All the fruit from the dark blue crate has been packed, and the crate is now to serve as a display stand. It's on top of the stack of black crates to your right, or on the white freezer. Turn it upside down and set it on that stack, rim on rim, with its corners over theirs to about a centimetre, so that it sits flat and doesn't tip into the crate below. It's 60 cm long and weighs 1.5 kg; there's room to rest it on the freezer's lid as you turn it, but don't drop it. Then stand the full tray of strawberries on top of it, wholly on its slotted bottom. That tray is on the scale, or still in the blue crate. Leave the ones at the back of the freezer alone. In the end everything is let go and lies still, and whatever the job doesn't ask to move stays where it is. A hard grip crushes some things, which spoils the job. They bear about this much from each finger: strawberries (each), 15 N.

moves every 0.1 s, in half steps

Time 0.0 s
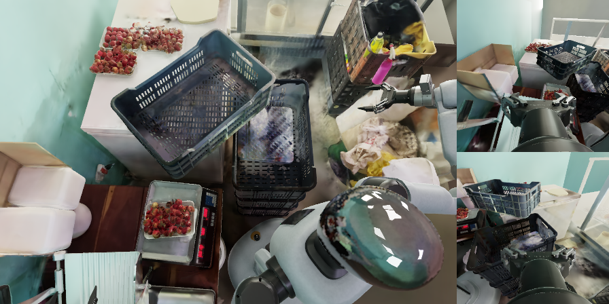C569 R635743406425557533541501591103e690714291 L399706234488557581599497516102e487688143

R473498505513492495500
R445496509527484492500
R427494506531480490495
R428494504531480490495e500496500
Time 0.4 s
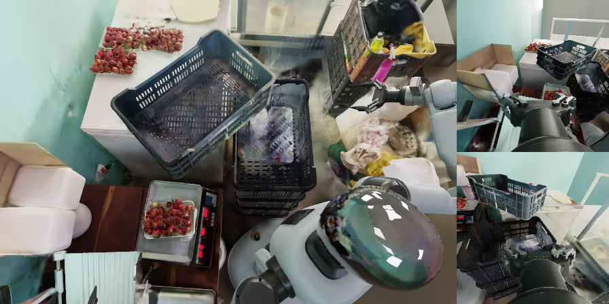C569 R625742408425555536532482593101e690715292 L399706234488557581599497516102e487688143

R428494504532480492494e501494501
R427496503529482492500
R425496502529482492495
R422492502532480492500
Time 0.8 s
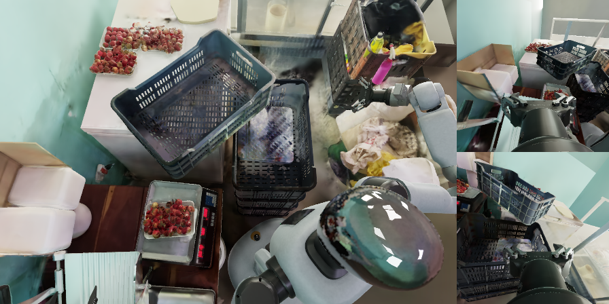C569 R611740409424552539518460590095e690715293 L399706234488557581599497516102e487688143

R424492500534480493495
R424490500532480494500
R425490499531480493495
R425488499531480493500
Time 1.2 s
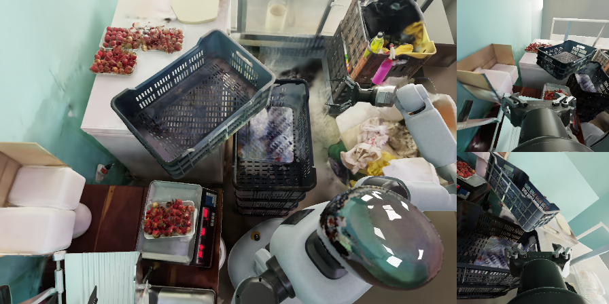C569 R597738410421546540504439579090e689716296 L399706234488557581599497516102e487688143

R425488496532480494495
R426490495532482494500
R428490493531480496500
R426488492531478496500
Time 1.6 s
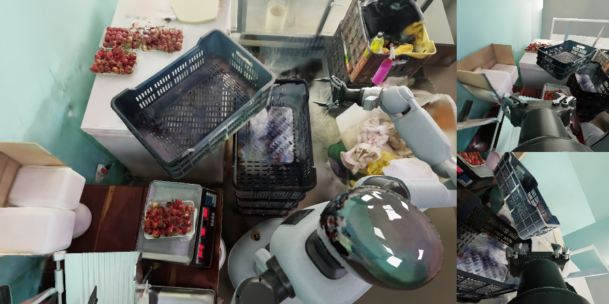C569 R583736410418540540492422562087e689716300 L399706234488557581599497516102e487688143

R430488493531480496495
R430486490531480496495
R432486489530478497494
R433486487530478497500
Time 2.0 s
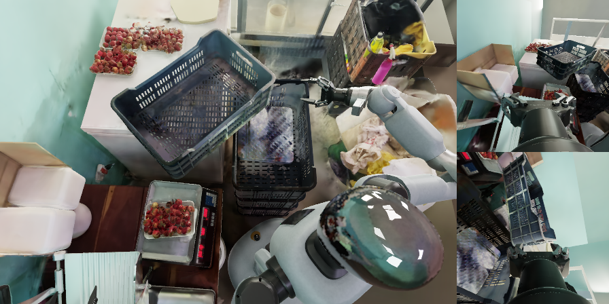C569 R571733408414534537484412544082e688714306 L399706234488557581599497516102e487688143

R437488488531478496500
R437486486531478496500
R437486486528478496495
R440486486528478496495
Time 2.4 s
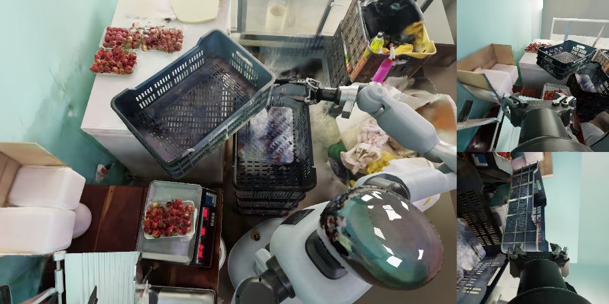C569 R557730405409529530475405517078e687710316 L399706234488557581599497516102e487688143

R443486485528478496494
R444486487528476496500
R446486485528476496495
R450488487528478496500
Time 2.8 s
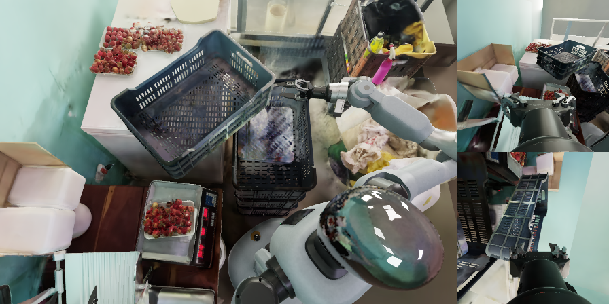C569 R546727402406526521472404492073e684704326 L399706234488557581599497516102e487688143

R451488485528476496495
R453488484528476496500
R454488485528476496500
R455490483528476496500
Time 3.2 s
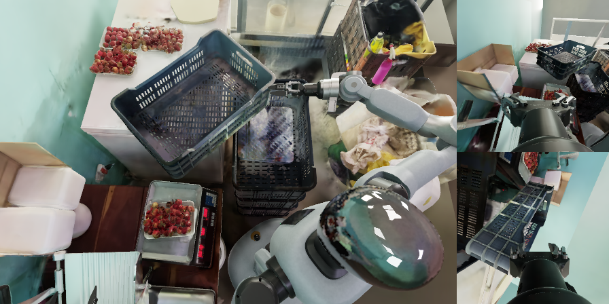C569 R537724399403524509474409467069e680695335 L399706234488557581599497516102e487688143

R457490485528476493495
R458490486528476493495
R461490486527476495494
R464492486527478495500
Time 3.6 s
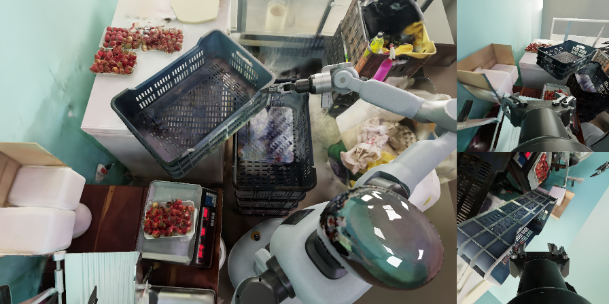C569 R529721395404527498478419445064e673685344 L399706234488557581599497516102e487688143

R464492486528478493495
R464490486528476493500
R465490487527474495500
R467492489527476495500
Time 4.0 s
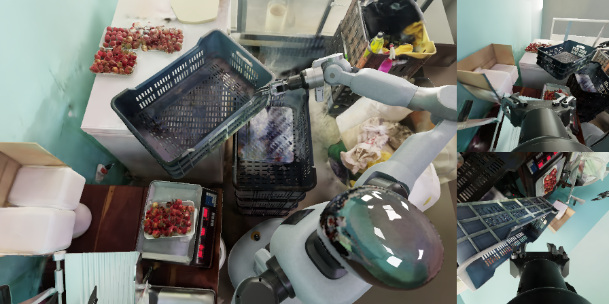C569 R522720392406533487487433427060e665677351 L399706234488557581599497516102e487688143

R468496490528476493495
R468494487528474493495
R470496489525474493494
R471498490525476493500
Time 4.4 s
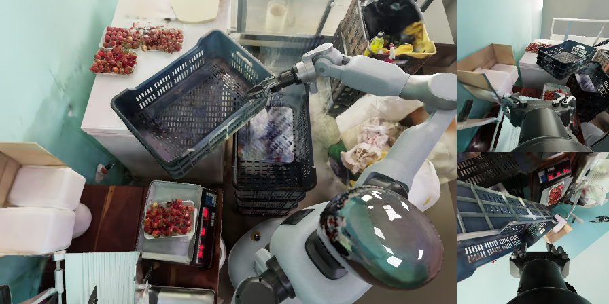C569 R517720389412541477498449414055e656670357 L399706234488557581599497516102e487688143

R473500491527476492500
R473498488525474493500
R473498488525474493500
R476502491525474493500
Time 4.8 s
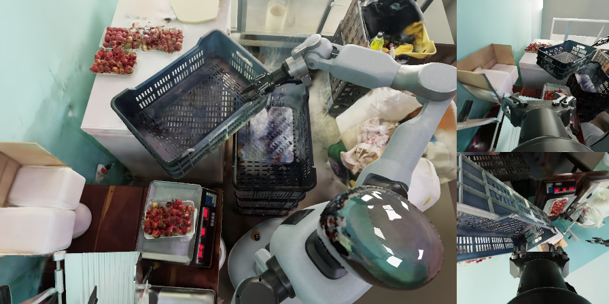C569 R512720387419550470513466407054e647663361 L399706234488557581599497516102e487688143

R475500488524472492500
R477502490525474490500
R477504490525474490500
R480504487524472492500
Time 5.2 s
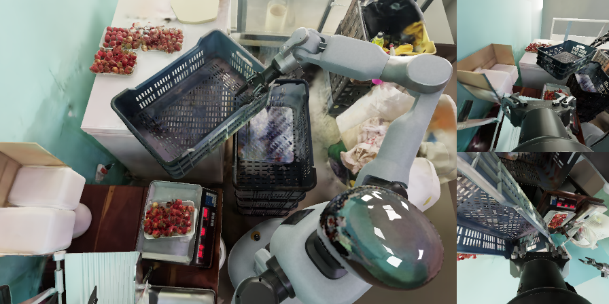C569 R508721384429561465530481406054e636657364 L399706234488557581599497516102e487688143

R480506490524472492500
R480508490524472492500
R480512487522472491500
R481514485521472489500
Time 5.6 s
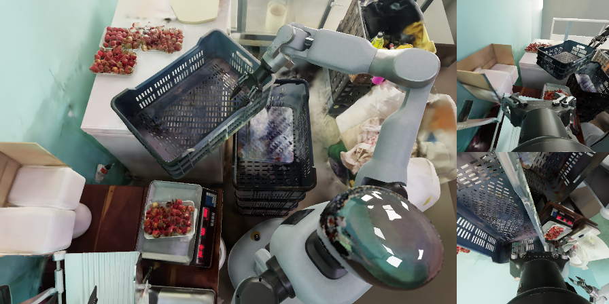C569 R505724382441571463548494412054e625652365 L399706234488557581599497516102e487688143

R482516487519472491500
R485514489517476491500
R488514492512482492500
R491512495510486495500
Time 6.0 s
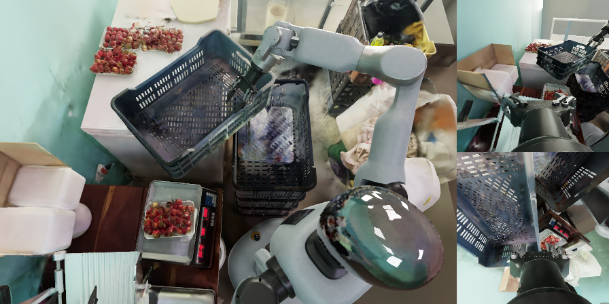C569 R502726380451579463561500420054e616649365 L399706234488557581599497516102e487688143

R494512495507488495500
R494510495507488495500
R494512495507488495500
R494512495507488495500e469486493
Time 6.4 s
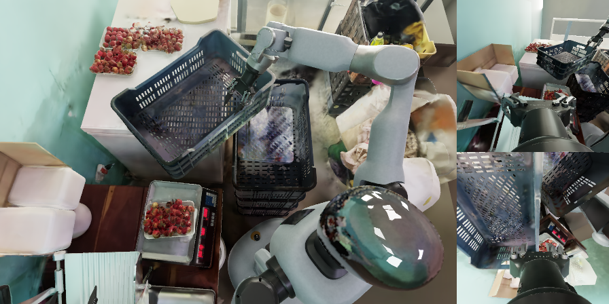C569 R501728379456582463567502426054e611647365 L399706234488557581599497516102e487688143

R496508496504492496500e476488494
hold
hold
hold
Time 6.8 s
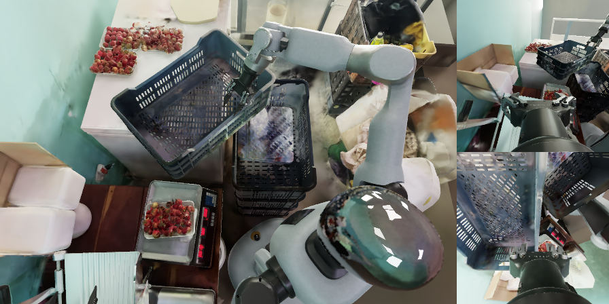C569 R501729379458583463569502428054e608646365 L399706234488557581599497516102e487688143

hold
R492528488
R485556478
R489552476
R494552483
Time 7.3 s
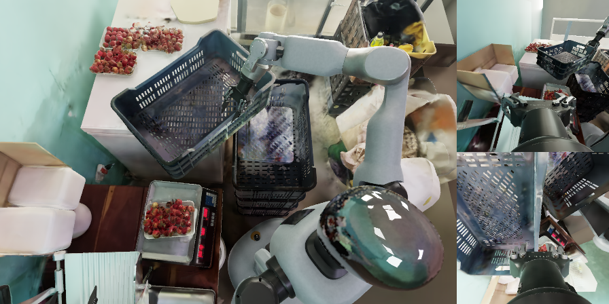C569 R499737376458583463569502427054e606649366 L399706234488557581599497516102e487688143

R490558488
R495568485
R498564487
R500558494
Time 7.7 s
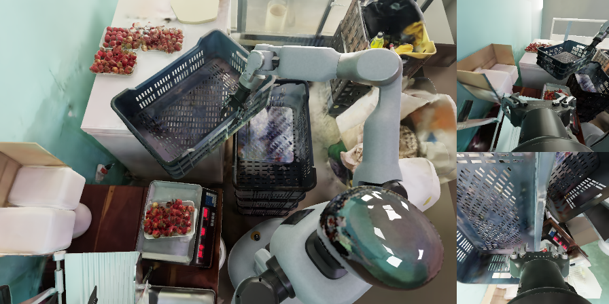C569 R497749375458583463569502427054e604653368 L399706234488557581599497516102e487688143

R500556494
R501538496
R501522496
R499508499500500500460
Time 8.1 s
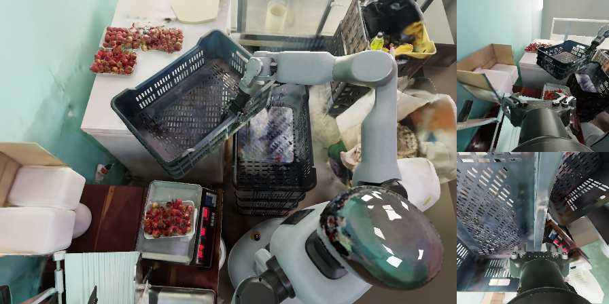C569 R497755374459583463569502427049e603655369 L399706234488557581599497516102e487688143

R499504499500500500460
R500502500500500500460
R500502500500500500475
R500502500500500500488
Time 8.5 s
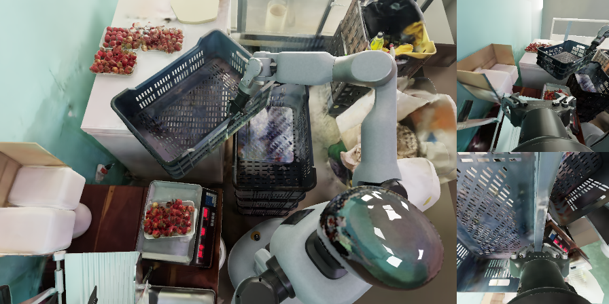C569 R497755374459583463569502428012e603655369 L399706234488557581599497516102e487688143

R500502500500500500489
R500502500500500500489
R501498499
R503494497
R512474487494500495490
R523456478490500491490
R537450463490500491490
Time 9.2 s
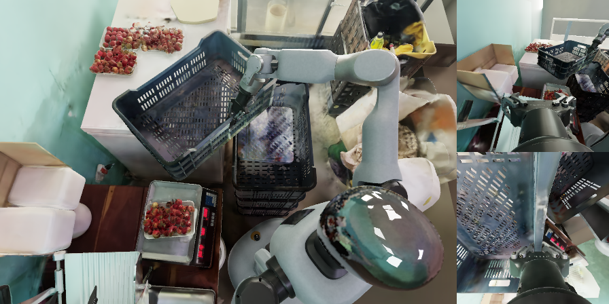C569 R500751372462583460568496427012e604653368 L399706234488557581599497516102e487688143

R545456454491500492490
R537468460491500495490
R538474459493500496490
R546476450494500497490e543470480
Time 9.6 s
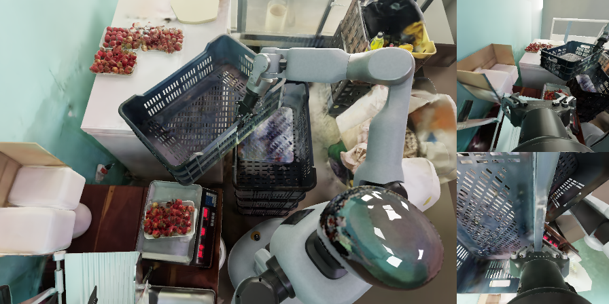C569 R509745365465583457568490427012e611649366 L399706234488557581599497516102e487688143

R546476447494500497490e544470478
R543478444494502497490
R543480442494504497490
R541480443
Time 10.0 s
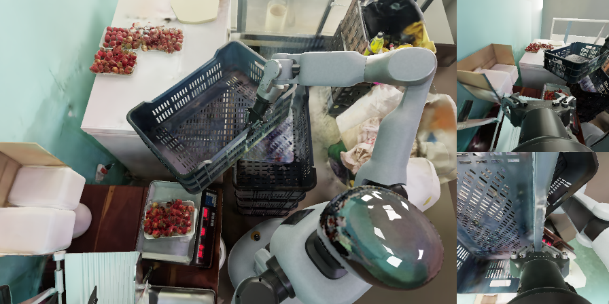C569 R517742355466583456566487426013e621644362 L399706234488557581599497516102e487688143

R537480439496504499490
R534478431494506497490
R528480434494506497490
R511480432494508497490
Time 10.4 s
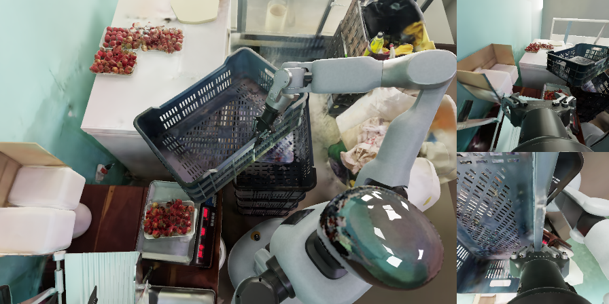C569 R523740344465583456561484423013e629642358 L399706234488557581599497516102e487688143

R498478425494514497490
R496478428496512499490
R482480431496514499490
R463480436494518500490
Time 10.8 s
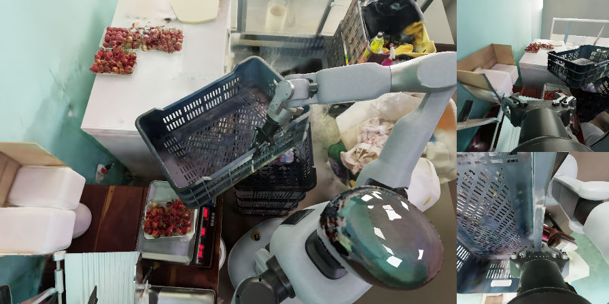C569 R520737332461582458551481416013e631640356 L399706234488557581599497516102e487688143

R464482442496514499490
R457482449496514499490e464466486
R444482451496518499490e451460482
R452486458497514500490
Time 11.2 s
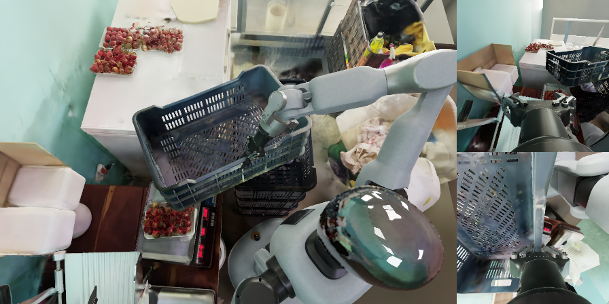C569 R511735324457581461540478411013e625635354 L399706234488557581599497516102e487688143

R449486464497514500490
R444486470497518500490
R446486473497516500490e448466477
R468490482497508500490e465472479
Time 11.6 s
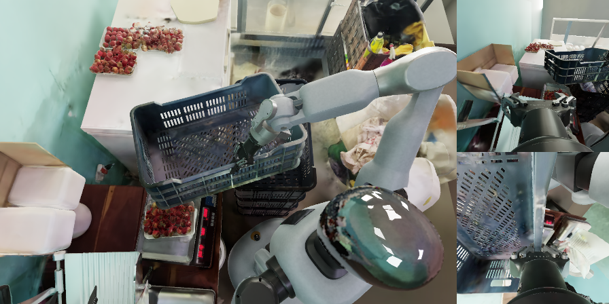C569 R501733318453581465528477407013e616630351 L399706234488557581599497516102e487688143

R473490488499506501490
R470490491497508500490
R469488493497508500490
R471488493499506501490
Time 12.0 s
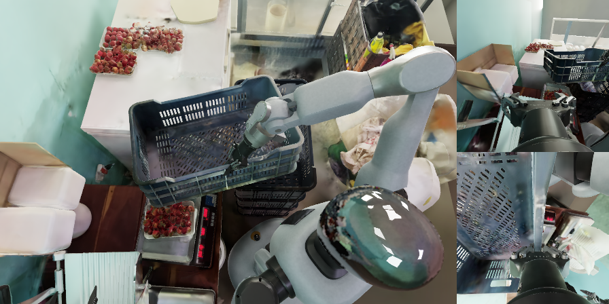C569 R496732317452581467523476406013e611627349 L399706234488557581599497516102e487688143

R477490492499506501490
R480490492e484486485
R481490494497504503490e487486485
R483490495
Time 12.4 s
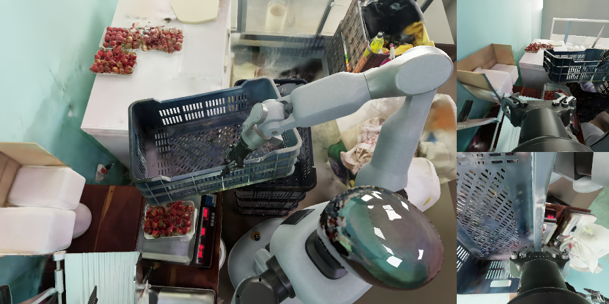C569 R493732316451581469520476405013e607625347 L399706234488557581599497516102e487688143

R483488495497504503490
R481488494
R487490493
R491490495
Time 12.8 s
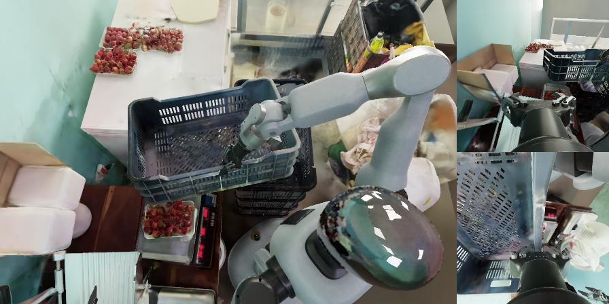C569 R491732316450581469519475405013e606625347 L399706234488557581599497516102e487688143

R493490493
R491490495
R491490495
R494490495
R496492496
R496494496
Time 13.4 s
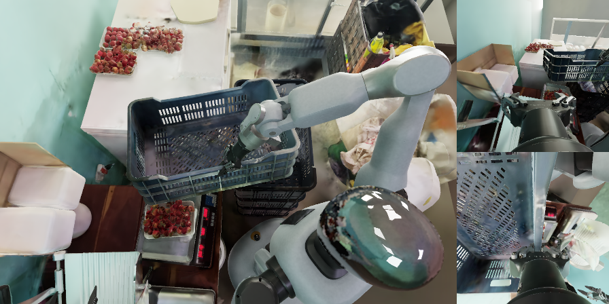C569 R491731315450581469519475405013e606625347 L399706234488557581599497516102e487688143

R497496497
R499496499
hold
hold
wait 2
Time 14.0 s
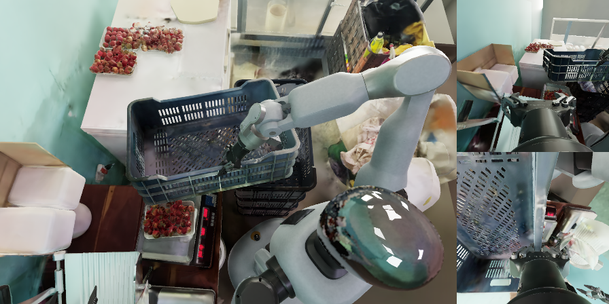C569 R490731315450580469519475405013e605624346 L399706234488557581599497516102e487688143

R474494498499510499490
R448488498497518500490
R434486504499520499490
R431486513499522499490
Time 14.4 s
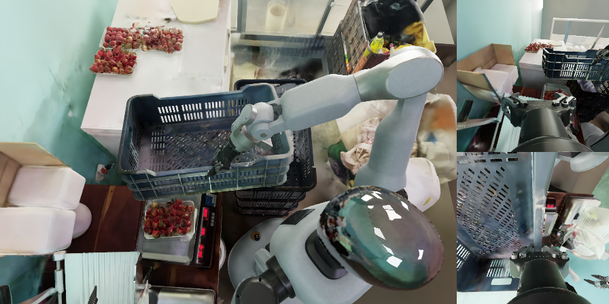C569 R482728314446579471509472405013e600623344 L399706234488557581599497516102e487688143

R447490514500516497490e466508504
R451490518499516499490e471516514 L510506528502506504500
R443488521497520500490 L519510556505514507500
R443490521499520499490 L528512567506518508500
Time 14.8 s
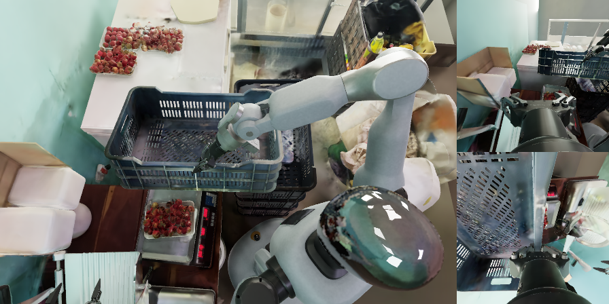C569 R468725317443579477494468405013e592625345 L401707240491555583599500511102e485689143

R444488525497518500490e467520513 L527512565505516510500
R443486532496518499490e471528525 L527514568505516510500
R448486536494518500490 L528512567503516508500
R449484538494518500490 L528512564505516507500
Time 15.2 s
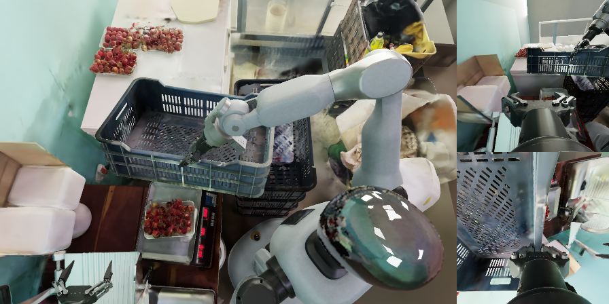C569 R457721321440577481483464408013e586628347 L406709252496552585600507501102e482692145

R452484540494520500490 L528512567507516510500
R454482542494518500490e480532525 L528514564506514508500
R458482546494518500490e486540536 L531512564503514508500
R460478550492520503490 L531512567505514510500
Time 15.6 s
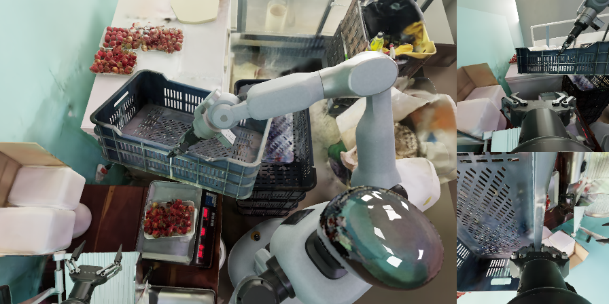C569 R449717327437576485473460413013e582632350 L410711263500549587599512493102e479694146

R464478548492518503490 L531512564506514508500
R468478552492518503490 L531512561506514508500
R468476555492518503490e493532526 L531512567506514508500e475518515
R473478556494516503490e496536528 L532512562505512507500e475518515
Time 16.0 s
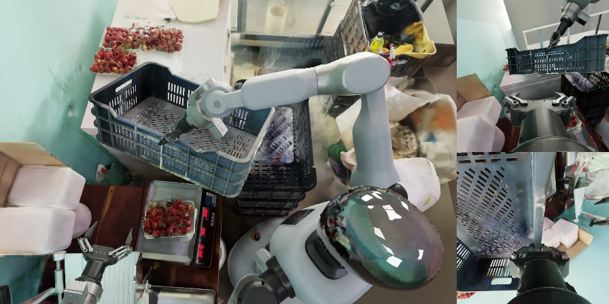C569 R441711338433573488462452421013e581636353 L417714278506545589597519484102e474696149

R478476559492516506490 L532512562506512508500
R481474564490518505490 L534512564507512510500
R484476562490518505490 L534514561506512508500
R488478563492516506490e507528522 L535512559505512507500
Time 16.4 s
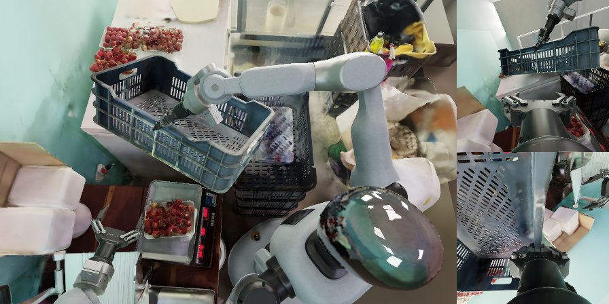C569 R437706349429569491456445429013e581640356 L422716290510542590594526478102e469697152

R493476567492516506490e512532528 L535512562506512508500
R494478565492516506490 L535512559506512508500
R501478566492518506490 L536514558506512508500
R506478568490518507490 L538514562506510508500
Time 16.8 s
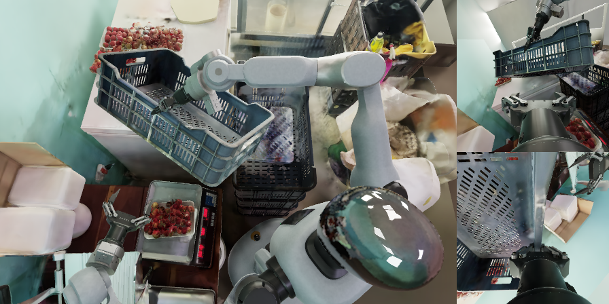C569 R436700361424565495451438439013e584644360 L428718302514538591590533473102e464696156

R508480565492516506490 L536514558505510507500
R513482566492514506490 L539514558506512508500
R518482566492514509490e529524521 L538516559506510508500
R518484566492516509490e529526521 L539518555505510507500
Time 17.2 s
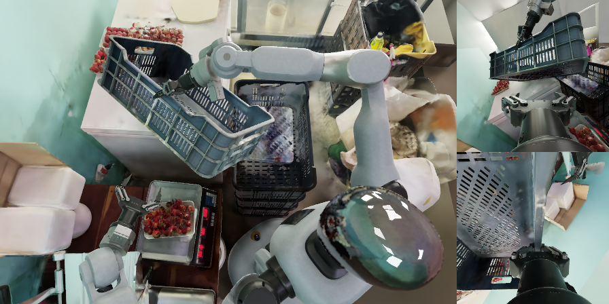C569 R438694373419559498450430449013e589647363 L435721314518535592586540468102e457694161

R524486566490516507490 L542516555507510507500
R528488561490514507490 L542516558507510507500
R529490560493514507490 L542518552505508507500
R537492561493514507490 L539514552506508508500
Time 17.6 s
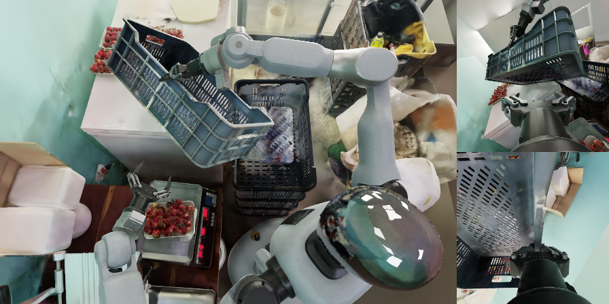C569 R443689385415553503451423459013e596650366 L442723325521531593582546466102e451693167

R542492558492514509490 L542516552507508507500
R545492558492514509490 L543516553507510507500
R549490553493516507490 L545518552507510507500
R552486547493516507490 L543516553507508507500
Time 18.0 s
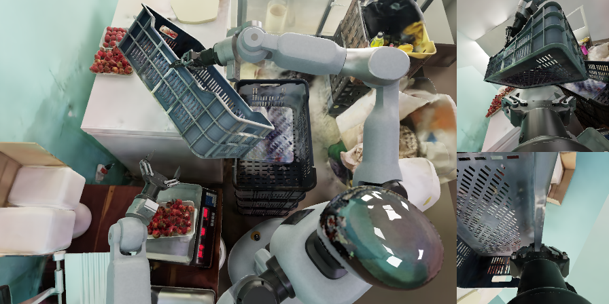C569 R450686395412547509453418469013e605653368 L449725335524527593578552464102e446691174

R553484546495514509490 L543518551507506507500
R555474540495516512490 L546518550507508507500
R560466536495518512490 L547520549509508505500
R559460527496516510490 L543518551510508507500
